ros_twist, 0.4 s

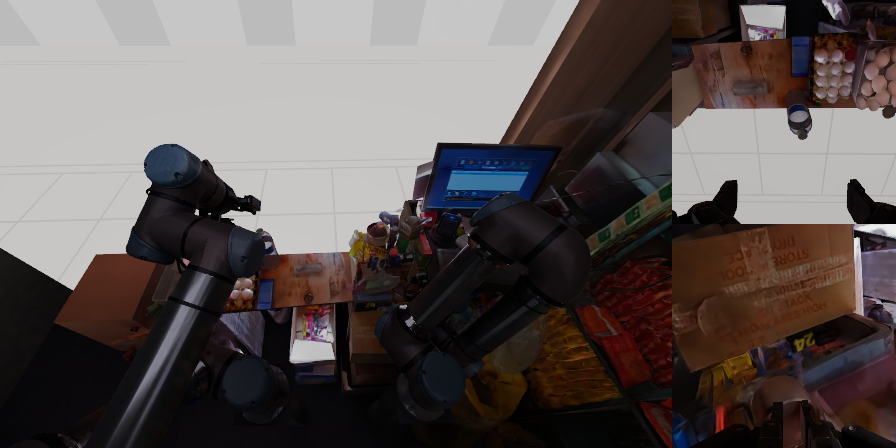R 341 -294 105, 42 20 -89, 23 92 32, 17. L 380 293 614, 48 -2 -88, 0 100 -2, 87. Camera -118 37 1161, 64 -2 -77, -2 -100 1

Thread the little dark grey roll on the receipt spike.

right_twist: {linear: {x: -0.032, y: 0.221, z: 0.040}, angular: {x: -0.25, y: 0.10, z: 0.83}}
right_gripper: {position: 0.017}
left_twist: {linear: {x: 0.000, y: 0.000, z: 0.000}, angular: {x: 0.00, y: 0.00, z: 0.00}}
left_gripper: {position: 0.087}
